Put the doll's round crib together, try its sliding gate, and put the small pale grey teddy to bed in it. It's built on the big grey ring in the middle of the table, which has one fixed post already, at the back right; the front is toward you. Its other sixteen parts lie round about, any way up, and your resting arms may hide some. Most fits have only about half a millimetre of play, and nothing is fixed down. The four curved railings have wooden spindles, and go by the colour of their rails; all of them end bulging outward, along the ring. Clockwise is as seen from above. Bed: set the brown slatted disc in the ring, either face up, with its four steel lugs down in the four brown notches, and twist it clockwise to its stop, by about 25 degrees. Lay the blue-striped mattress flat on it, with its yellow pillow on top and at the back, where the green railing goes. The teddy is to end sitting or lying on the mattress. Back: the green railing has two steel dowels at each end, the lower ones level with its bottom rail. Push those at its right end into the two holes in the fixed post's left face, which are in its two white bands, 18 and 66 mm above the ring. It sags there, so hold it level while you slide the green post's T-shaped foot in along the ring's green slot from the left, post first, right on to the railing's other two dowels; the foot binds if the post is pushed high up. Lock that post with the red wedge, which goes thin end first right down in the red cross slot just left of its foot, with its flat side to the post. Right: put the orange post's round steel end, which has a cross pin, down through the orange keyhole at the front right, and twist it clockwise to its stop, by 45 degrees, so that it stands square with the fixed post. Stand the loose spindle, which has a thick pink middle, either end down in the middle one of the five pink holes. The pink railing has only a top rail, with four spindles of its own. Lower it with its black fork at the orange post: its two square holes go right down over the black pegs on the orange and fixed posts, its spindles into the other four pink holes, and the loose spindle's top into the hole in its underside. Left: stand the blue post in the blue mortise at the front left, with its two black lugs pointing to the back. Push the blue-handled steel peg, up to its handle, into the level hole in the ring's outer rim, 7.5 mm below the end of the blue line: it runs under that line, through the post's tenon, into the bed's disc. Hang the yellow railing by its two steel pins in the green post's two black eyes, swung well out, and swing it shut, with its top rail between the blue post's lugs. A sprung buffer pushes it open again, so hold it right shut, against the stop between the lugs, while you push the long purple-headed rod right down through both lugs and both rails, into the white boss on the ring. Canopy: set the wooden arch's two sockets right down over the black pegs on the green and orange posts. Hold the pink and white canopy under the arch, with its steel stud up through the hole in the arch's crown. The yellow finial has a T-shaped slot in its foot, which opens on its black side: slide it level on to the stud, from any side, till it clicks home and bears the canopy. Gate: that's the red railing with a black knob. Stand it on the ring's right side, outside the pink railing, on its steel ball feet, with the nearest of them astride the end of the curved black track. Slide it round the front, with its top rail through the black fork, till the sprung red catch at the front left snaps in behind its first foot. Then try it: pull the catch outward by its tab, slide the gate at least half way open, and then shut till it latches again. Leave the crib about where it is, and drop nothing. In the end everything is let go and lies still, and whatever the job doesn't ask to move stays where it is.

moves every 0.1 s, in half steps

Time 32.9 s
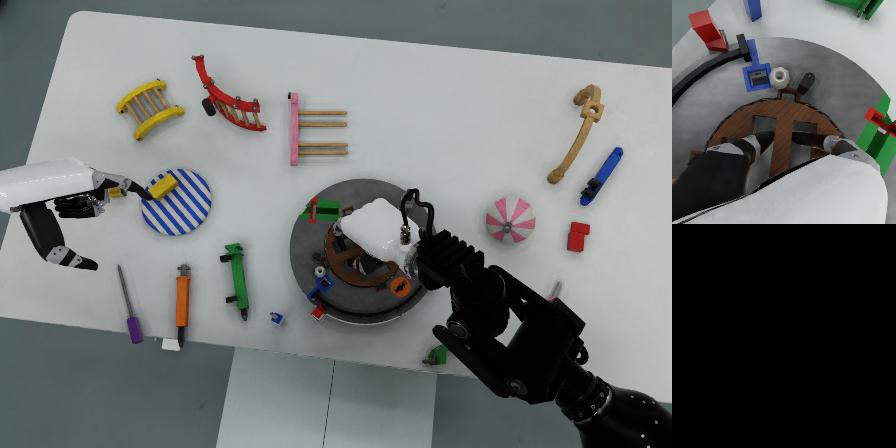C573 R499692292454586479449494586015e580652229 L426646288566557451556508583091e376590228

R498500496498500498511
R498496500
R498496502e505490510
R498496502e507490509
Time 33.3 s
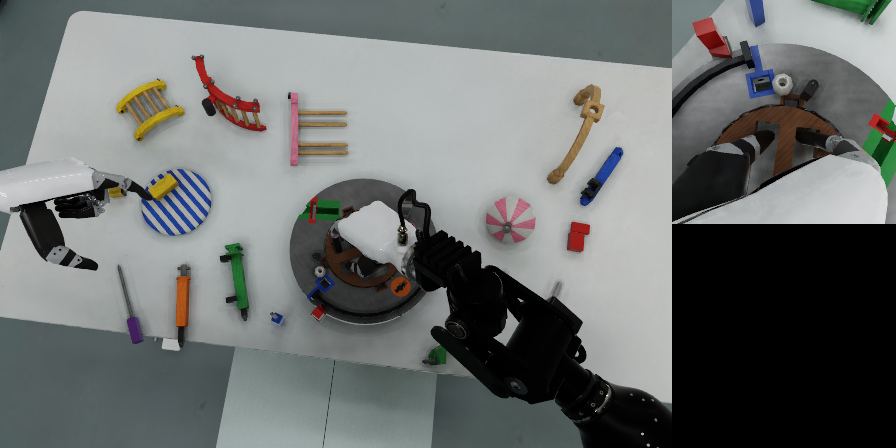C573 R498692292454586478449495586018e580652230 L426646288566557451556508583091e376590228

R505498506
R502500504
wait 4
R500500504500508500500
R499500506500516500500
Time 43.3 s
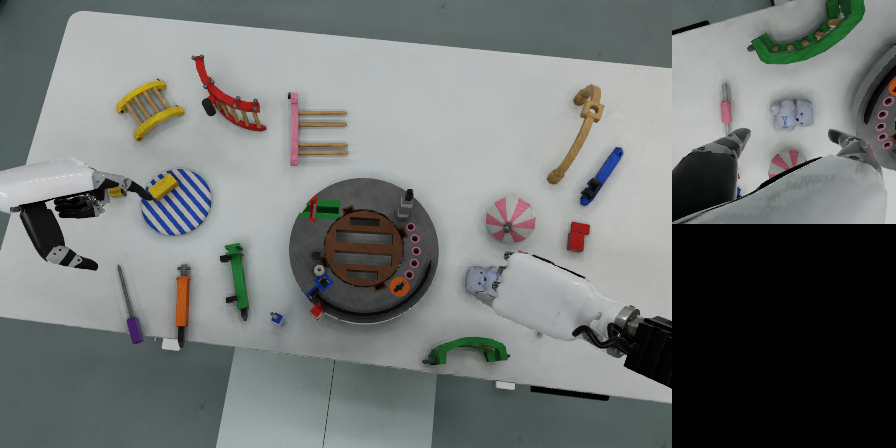C573 R556674270501600508406499534067e614588207 L426646288566557451556508583088e376590228

L500500500500500500484
L500500500500500500493
hold
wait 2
L500500500500500500484
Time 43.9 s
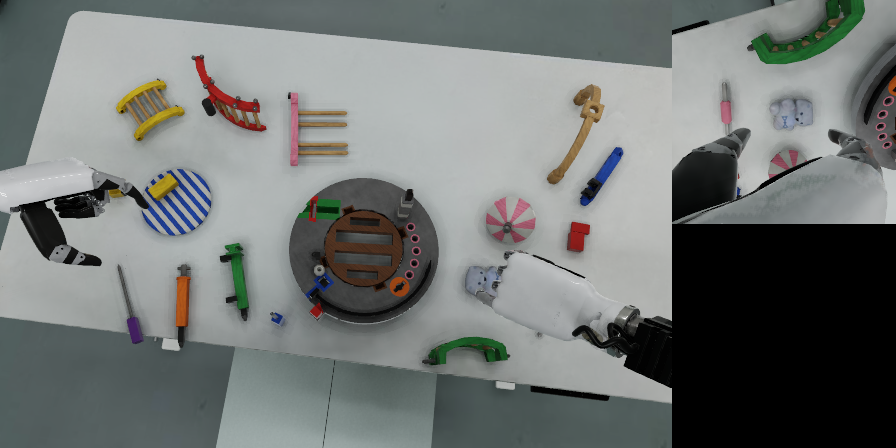C573 R556674270501600508406498534067e614588207 L426646288566557451556508583072e376590228

L500500500500500500484
L500500500500500500493
hold
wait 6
L499508506502500502500e500502504
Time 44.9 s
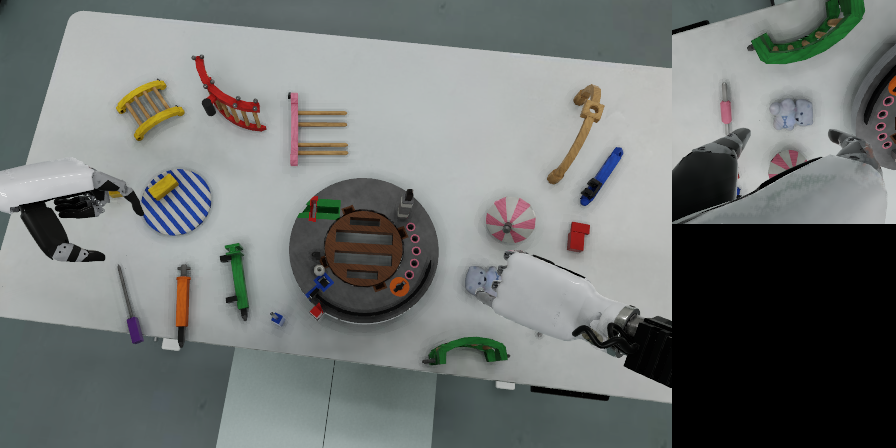C573 R556674270501600508406498534067e614588207 L426647288566557451556507583061e377590228

L492532521507498507500e504508516
L486564542512498515500e509516531
L482586558518500522500e515524547
L483600568525504528500e524530558
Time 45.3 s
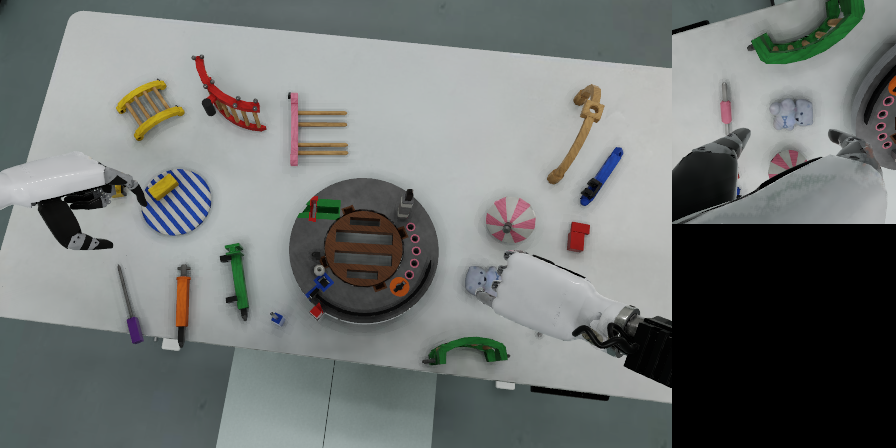C573 R556674270501600508406498534067e614588207 L421661297557570458554506584061e379594234

L483606574527508533500e531532565
L488600578532514535500e539532569
L496586579536520535500e545530568
L503570576538526534500e548526564
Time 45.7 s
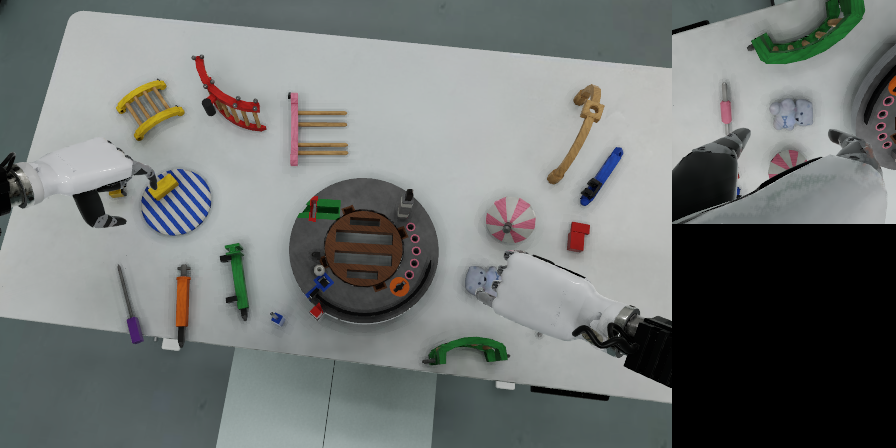C573 R556674270501600508406498534067e614588207 L417681311532591472561503579060e386599247

L513550569535528531500e548522556
L520532560530528523500e545518546
L521518548524522516500e536514535
L517508530515514511500e524508522
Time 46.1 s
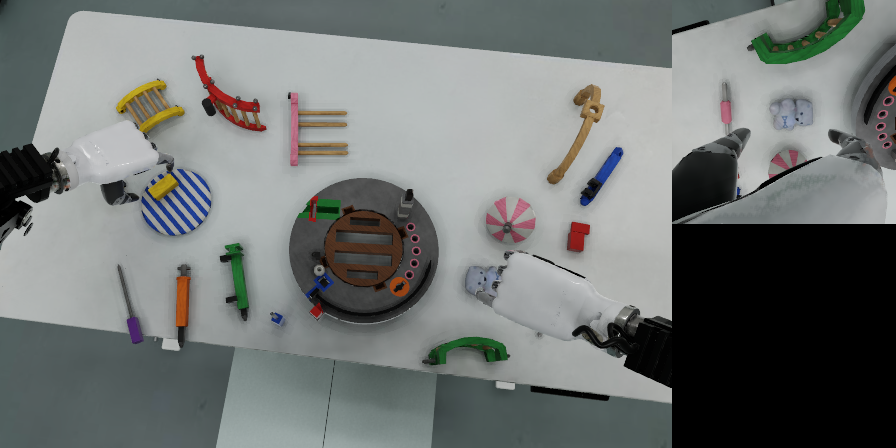C573 R556674270501600508406498534067e614588207 L419688321514598487573499568060e393603255

L511502513506506503500e511502509
L505498506
hold
hold
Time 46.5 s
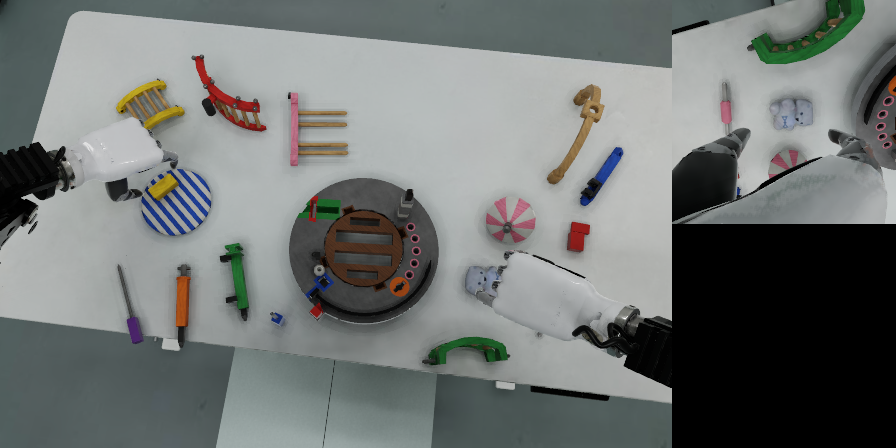C573 R556674270501600508406498534067e614588207 L419688322513598488574498567060e394603256

hold
L502506500
L502510500
L502514498
L502514498
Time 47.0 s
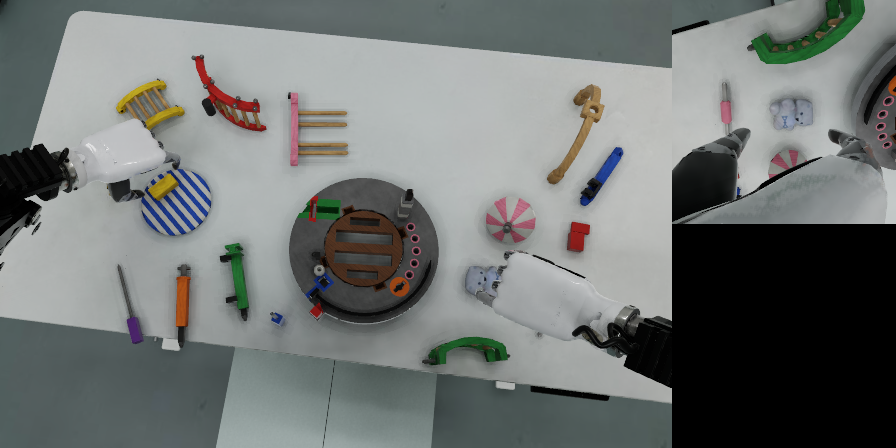C573 R556674270501600508406498534067e614588207 L420689323513598489574498567060e395604256

L502512498
L502512498
L500512498
L500508498
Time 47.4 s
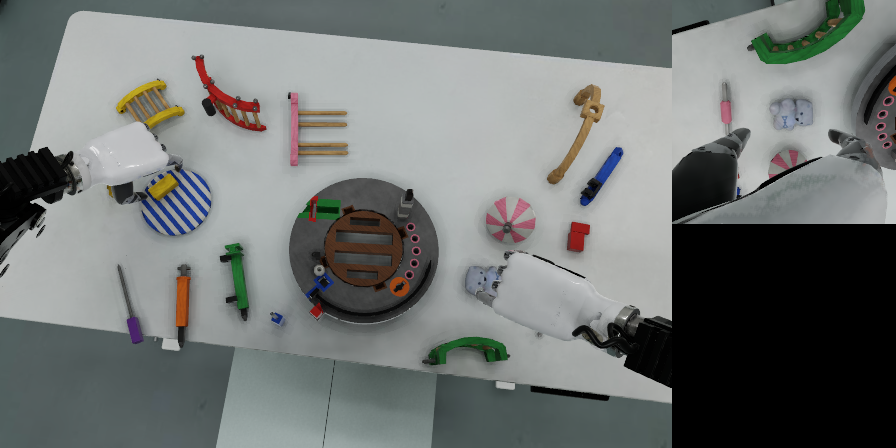C573 R556674270501600508406498534067e614588207 L420691322513598489574498567060e395605257

L500508498
L500510498
L502512498
L502512498
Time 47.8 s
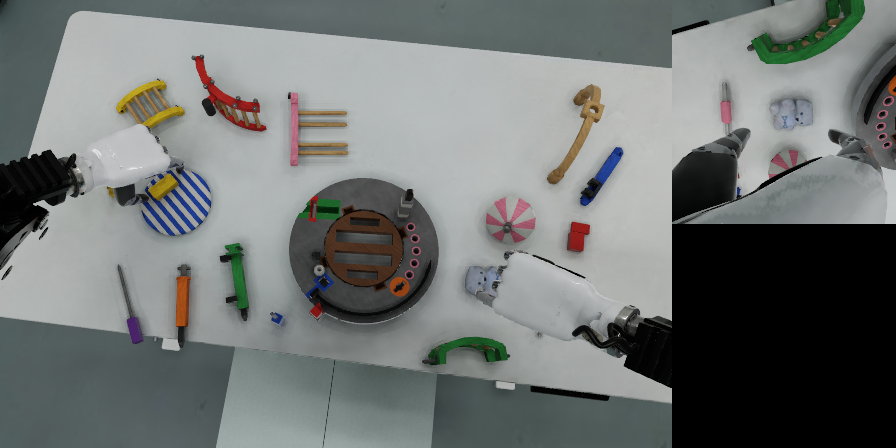C573 R556674270501600508406498534067e614588207 L421693322513598489574498567060e396606257

L502510500
L500508500
L500508498
L500508498
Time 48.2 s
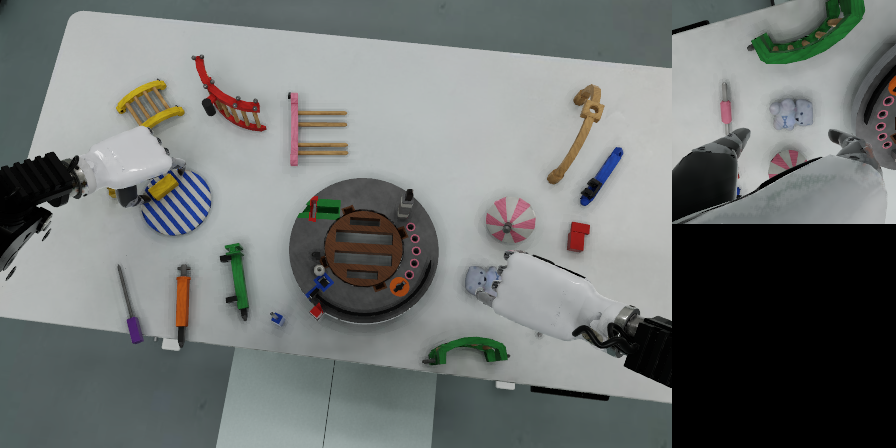C573 R556674270501600508406498534067e614588207 L421694322513599489574498567060e396607257

L500506498500500500460
L502502500500500500460
L500502500500500500460
L500502500500500500460
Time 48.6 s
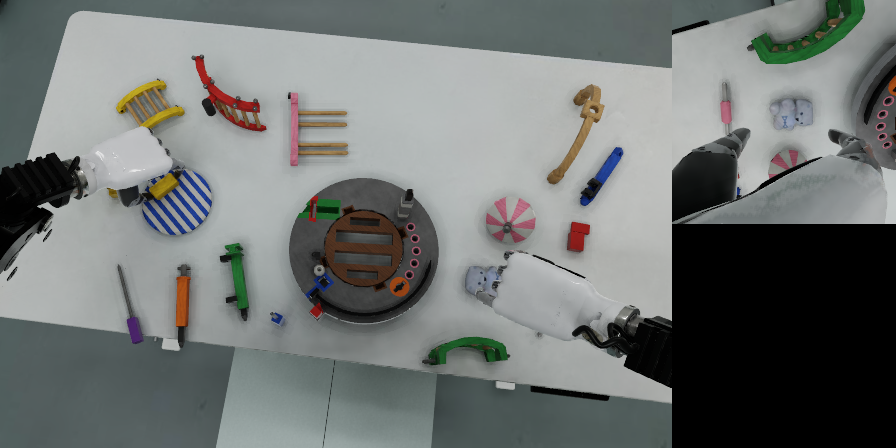C573 R556674270501600508406498534067e614588207 L421694322513599489574498567045e396608257

L500502498498500500460
hold
hold
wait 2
L500482498
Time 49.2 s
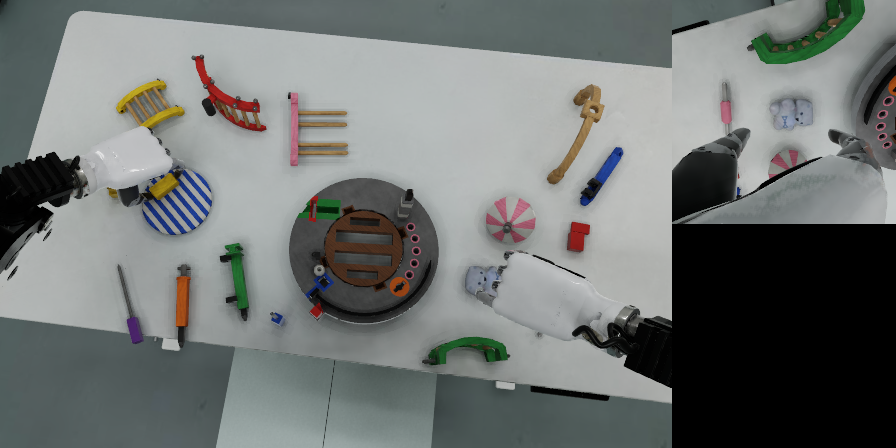C573 R556674270501600508406498534067e614588207 L421694322513598488574499567045e396607257

L500462498
L501464506
L499478510
L499492506
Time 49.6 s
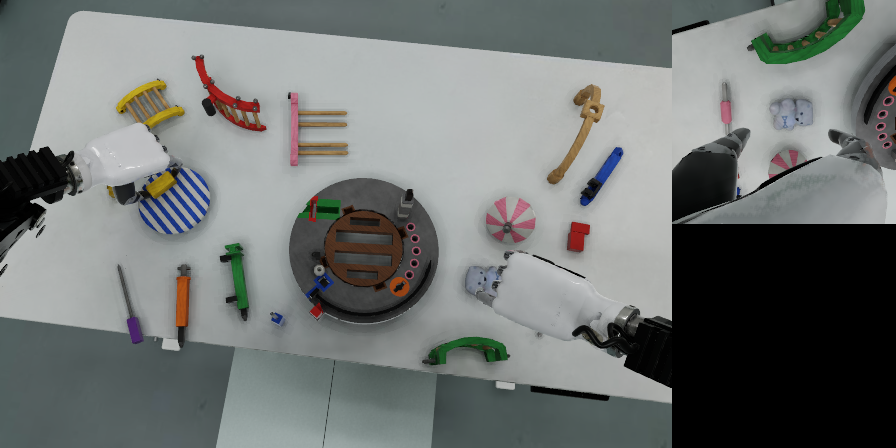C573 R556674270501600508406498534067e614588207 L421690321513598487574499567045e395604256

L498494504
L498496504
L500496504
L500496504
L500496502
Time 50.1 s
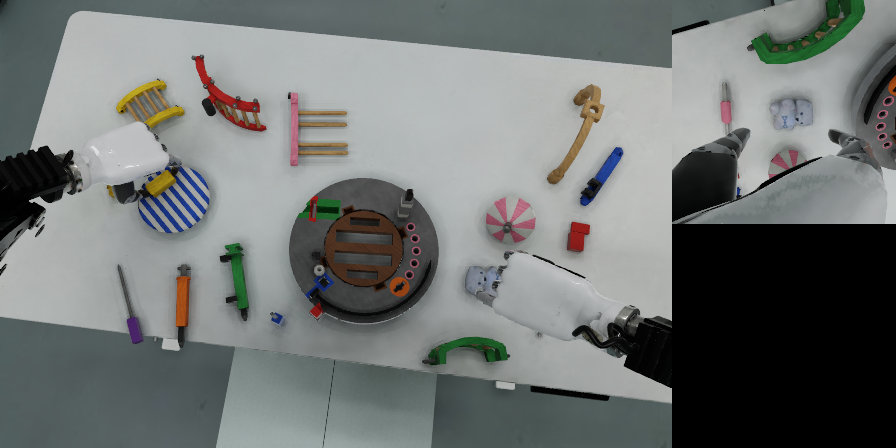C573 R556674270501600508406498534067e614588207 L421690322513598488574499567045e395604256

hold
hold
hold
L526496503502506500490e509498507
L595480507502522496490e533494525
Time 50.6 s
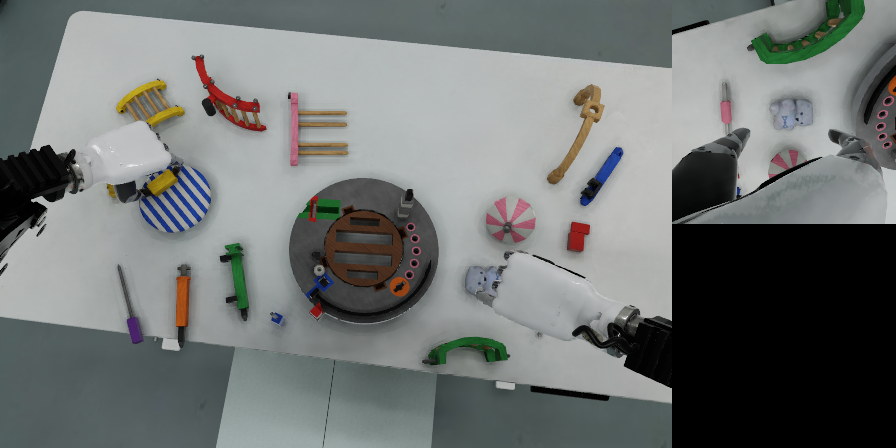C573 R556674270501600508406498534068e614588207 L424689322512598488576498565045e397603258

L685458506501540490490e565486546
L750436492501558490490e596474557
L774422463501568494490e618460557
L761418436504570500490e627450544
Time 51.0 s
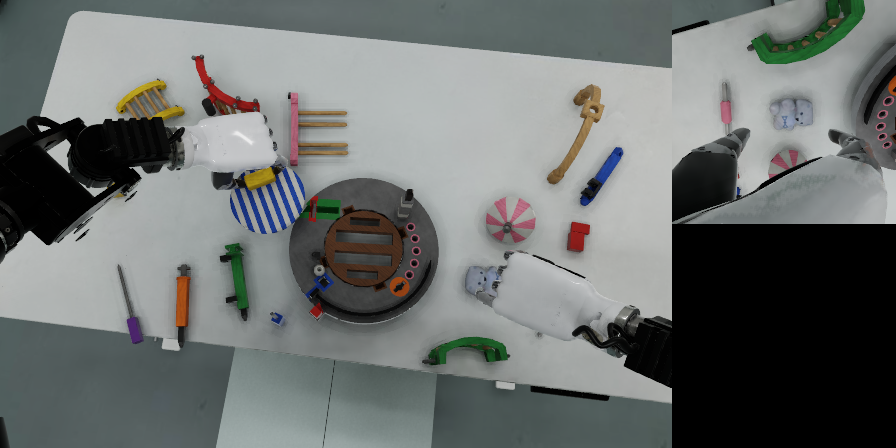C573 R556674270501600508406498534068e614588207 L469678319511598483595495532045e414598267

L721426418505566506490e621448528
L665444420505554510490e602454514
L597468444505534508490e567470504
L542488476502514504490e530486501
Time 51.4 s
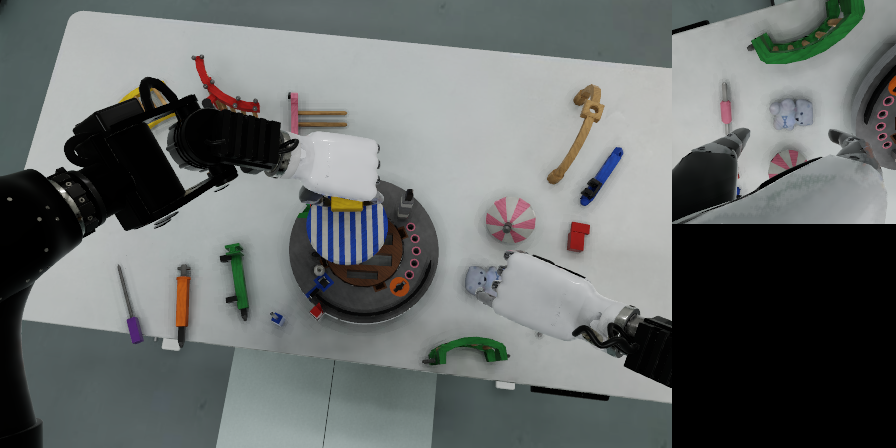C573 R556674270501600508406498534068e614588207 L497668308502599483600498501045e431590270

L509498493
hold
hold
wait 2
L512524497e510514503
